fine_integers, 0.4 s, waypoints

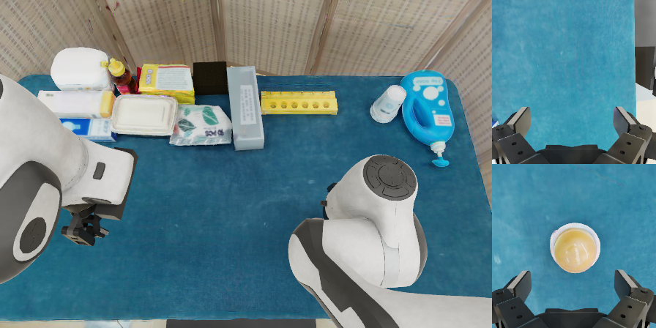R 376 -169 124, -1 0 -100, -100 0 1, 85. L 329 249 306, -2 1 -100, -100 1 2, 85. Camera 223 5 853, 36 3 -93, 11 -99 1
37555,-16868,12411,22167,-22193,-170,8489,32872,24924,30585,22010,-22315,-351,8491

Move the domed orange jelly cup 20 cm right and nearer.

37538,-16865,12491,22206,-22218,-111,8500,32867,24926,30580,22010,-22313,-353,8490
